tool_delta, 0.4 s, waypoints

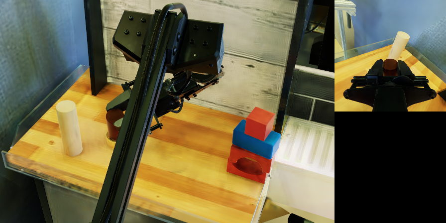R -76 474 562, -89 37 -28, -40 -29 87, 27. Camera 534, 0 64 77, 100 0 0

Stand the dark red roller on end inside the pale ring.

R488498502499500499473
